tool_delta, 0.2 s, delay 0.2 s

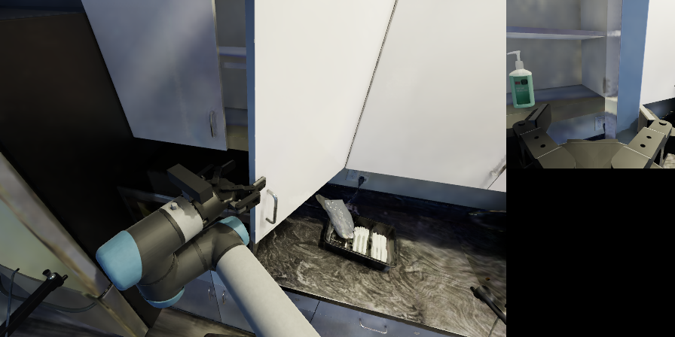R -14 320 391, 65 0 76, 76 -1 -65, 85. Camera 992, 0 62 79, 100 0 0

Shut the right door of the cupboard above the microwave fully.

R501471502505500501501
